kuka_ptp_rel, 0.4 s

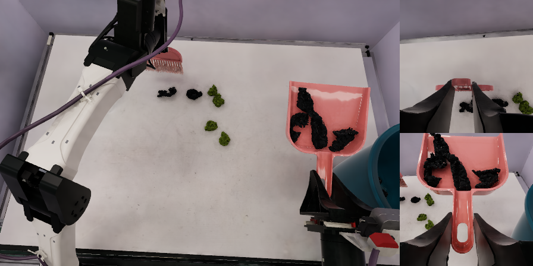R joints 56 33 37 -2 58 1, 233 -214 316, 100 -4 3, -4 -100 -4, 25. L joints -20 130 128 -28 -13 -8, 606 128 224, 87 -7 -49, -8 -100 0, 21. Camera 147 2 763, 34 1 -94, 4 -100 1

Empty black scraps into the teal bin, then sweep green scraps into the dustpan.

R: PTP_REL {A1 -8.34, A2 -6.98, A3 7.72, A4 -16.26, A5 -5.30, A6 1.98}
R: GRIP(0.0)
L: PTP_REL {A1 -0.12, A2 -0.07, A3 -0.20, A4 0.04, A5 -0.21, A6 -0.11}
L: GRIP(0.0)
